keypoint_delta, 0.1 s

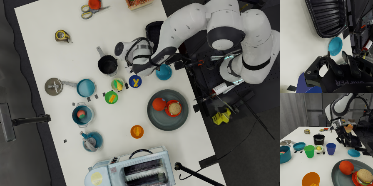R 92 1303 251, 55 82 -12, 81 -57 -15, 48. Camera 1369, 0 100 8, 100 0 0

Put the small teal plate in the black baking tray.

R497523502521486498472521506
